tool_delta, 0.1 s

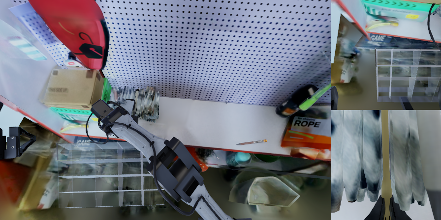R -158 677 315, 6 87 49, 99 -1 -10, 7. L -396 408 138, -1 89 45, 100 -1 5, 98. Camera 706, 0 88 48, 100 0 0

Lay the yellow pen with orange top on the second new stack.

R487501476500493501493 L500500500500500500500
